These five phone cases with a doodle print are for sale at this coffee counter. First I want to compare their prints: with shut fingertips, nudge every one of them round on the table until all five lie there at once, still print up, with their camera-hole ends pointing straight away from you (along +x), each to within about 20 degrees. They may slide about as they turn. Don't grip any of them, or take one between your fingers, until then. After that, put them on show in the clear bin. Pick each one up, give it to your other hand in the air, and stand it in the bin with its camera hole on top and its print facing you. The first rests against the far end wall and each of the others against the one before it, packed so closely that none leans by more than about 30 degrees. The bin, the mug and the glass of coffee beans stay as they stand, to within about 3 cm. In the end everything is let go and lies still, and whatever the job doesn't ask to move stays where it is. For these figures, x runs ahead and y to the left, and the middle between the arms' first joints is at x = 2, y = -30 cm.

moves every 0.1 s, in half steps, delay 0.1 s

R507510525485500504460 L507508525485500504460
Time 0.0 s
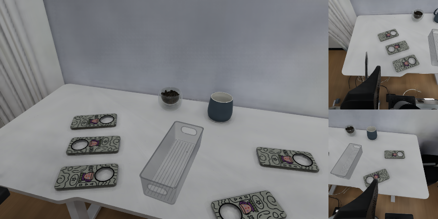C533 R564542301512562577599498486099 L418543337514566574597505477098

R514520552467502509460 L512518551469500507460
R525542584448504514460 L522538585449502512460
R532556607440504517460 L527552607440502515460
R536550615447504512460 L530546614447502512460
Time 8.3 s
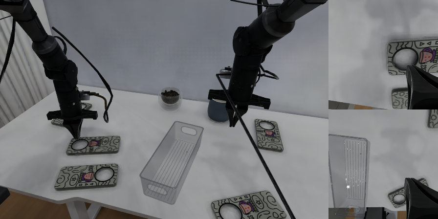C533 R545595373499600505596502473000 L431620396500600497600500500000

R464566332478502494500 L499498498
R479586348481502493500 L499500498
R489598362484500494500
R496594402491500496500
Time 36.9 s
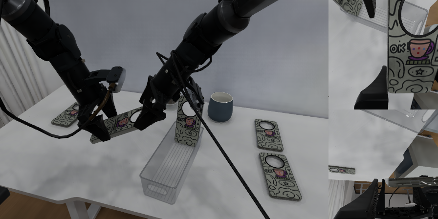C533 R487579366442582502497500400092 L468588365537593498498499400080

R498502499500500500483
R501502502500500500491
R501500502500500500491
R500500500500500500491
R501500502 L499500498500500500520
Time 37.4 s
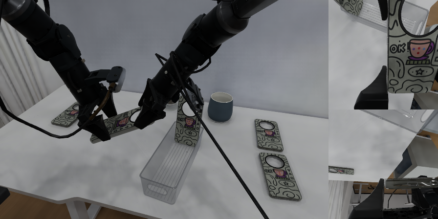C533 R487579365442582501498500400080 L468588365537593499498499400080

L499500498500500500520
L499500498500500500514
R499496502
R501496502
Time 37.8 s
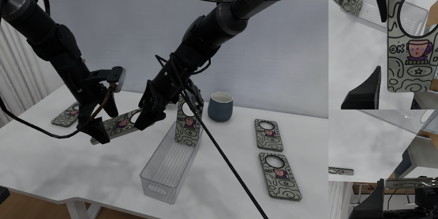C533 R487580365443582501498499400080 L468588365537593499498499400097

R501496502
R499496502
R499496502 L489478499
L479454500
R506482507509490493490 L474446505501498502500
R513468511515478487490 L472450512499494504500
R531468523530458473490 L474474542497484505500
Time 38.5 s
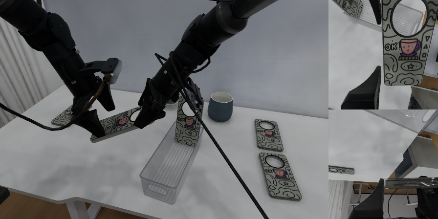C533 R487579366443582502500502400080 L466582364538593499497500400097

R545474529537442461490 L476492569495472505500
R569486545547428445490 L464514612496456509500
R585496561552418434490 L451530638493444512500
R598506577553416421490 L433544654491436513500
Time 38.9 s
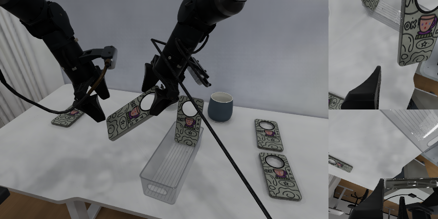C533 R493574373460591507532521408080 L463580377535594503514498401097

R605508587551416415490 L420550659491432513500
R603506588543424415490 L405556653491432513500
R597502589538430419490 L395562645491432513500
R578510572529446434490 L381568631492434510500
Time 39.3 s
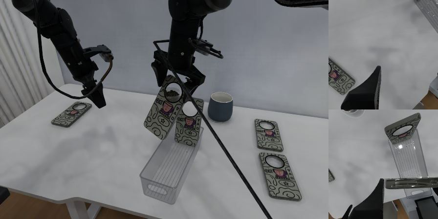C533 R509575387494597523577519439080 L450588402527596511549496413097

R559518556520458447490 L373572620492434510500
R534516532512476468490 L366578608494436510500
R514510519508486483490 L359582599494436510500
R503500510504494493490 L357588583496440509500
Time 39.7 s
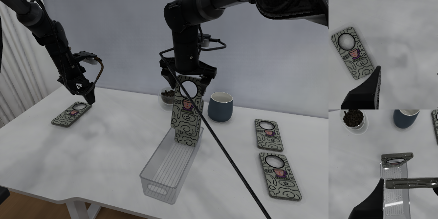C533 R518577395513594533590502457080 L431600422517597515577496436097

R500498506503496495490 L358590571496442509500
L383582549498454507500
L408572536500464506500
L446544523502480506500
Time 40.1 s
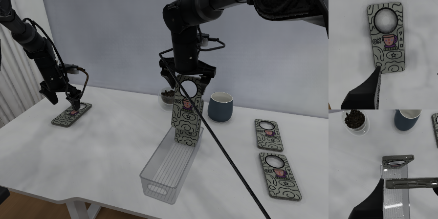C533 R518577395514593534591502459080 L410614431509599515592497461097

L471522516503490503500
L487506512503496503500
L489502511
L490502509
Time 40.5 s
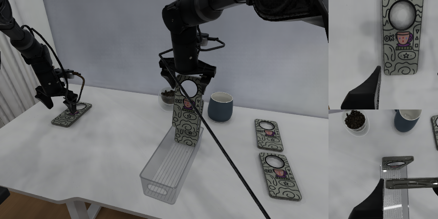C533 R518577396515593535591501460080 L406618433507599515594498467097

L490504507
L493504506
L495502505
L497500503
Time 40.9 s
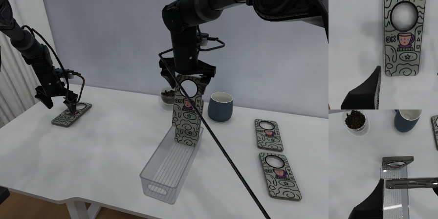C533 R518577396515593535591501460080 L406618433507599515595499468097

hold
hold
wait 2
R502518501 L501516502
R504534505 L502532506
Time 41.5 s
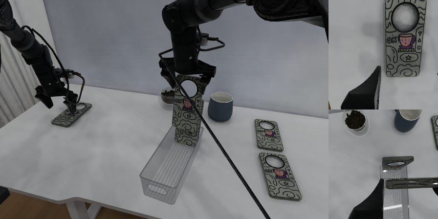C533 R518577396515593535591501460080 L406618434506599516595499468097

R507560510 L503550510
R509580516498504501490 L503562512
R513586523 L503556510
R516586527 L505546509
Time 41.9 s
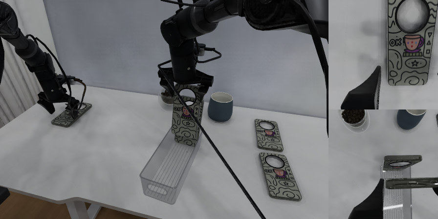C533 R517586397515593534592499461080 L405626435506599515595499468097

R516564529 L504524505
R513544525505504503490 L504508505
R509522518505504503490 L503502503
R506506515505504503490 L505502503
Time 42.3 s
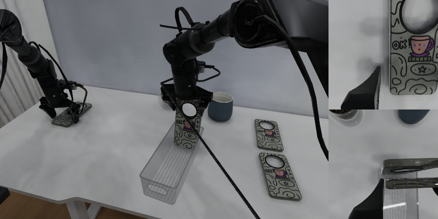C533 R519598399516593532592498460080 L405630435506599516595500468097

R505498511505502503490 L504502501
R505496511 L504502501
R505498509 L504502501502500499471
R506498507 L504502501502500499471
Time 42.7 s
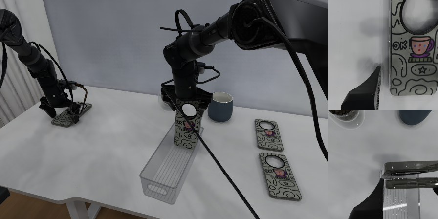C533 R519598400516593533592498461080 L405630436506599516595500468092

R505498505 L504502499500500500483
R505498503 L503502497499500498490
L503502497499500498490
L501502498500500500490
